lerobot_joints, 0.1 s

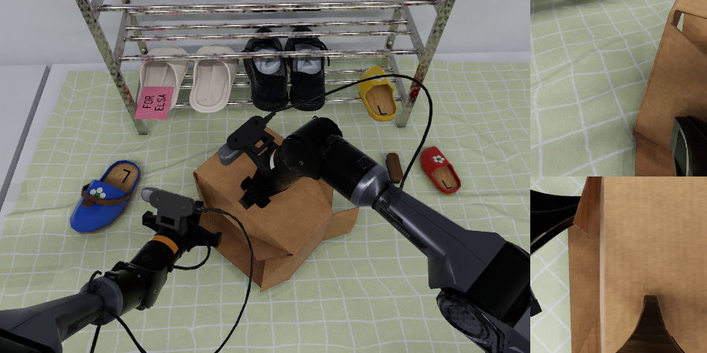R joints 41 119 -111 3 62 -6, 384 47 162, 28 29 -92, 72 -69 0, 50. L joints -20 93 -30 0 -31 0, 378 168 94, 82 -29 -49, -33 -94 0, 0. Camera 6 50 777, 54 -2 -84, -3 -100 0
{"right_j1.pos": 41.0, "right_j2.pos": 118.7, "right_j3.pos": -111.0, "right_j4.pos": 2.7, "right_j5.pos": 61.8, "right_j6.pos": -5.5, "right_grip.pos": 50, "left_j1.pos": -20.5, "left_j2.pos": 93.0, "left_j3.pos": -29.8, "left_j4.pos": 0.5, "left_j5.pos": -31.0, "left_j6.pos": -0.3, "left_grip.pos": 0}

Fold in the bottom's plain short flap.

{"right_j1.pos": 41.2, "right_j2.pos": 120.4, "right_j3.pos": -109.4, "right_j4.pos": 2.6, "right_j5.pos": 63.8, "right_j6.pos": -5.3, "right_grip.pos": 50, "left_j1.pos": -23.4, "left_j2.pos": 95.7, "left_j3.pos": -32.4, "left_j4.pos": 0.2, "left_j5.pos": -31.7, "left_j6.pos": -0.4, "left_grip.pos": 0}
